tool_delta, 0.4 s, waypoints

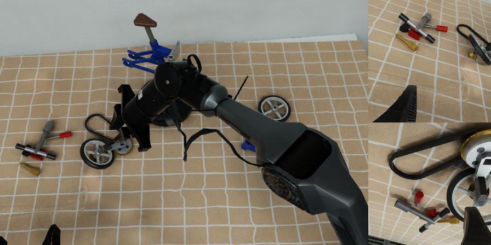R -142 695 360, -59 80 -7, 35 17 -92, 25. L -271 643 125, -1 40 92, 95 -28 13, 100. Camera 776, 0 88 48, 100 0 0

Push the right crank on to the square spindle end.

R503508553497500503501
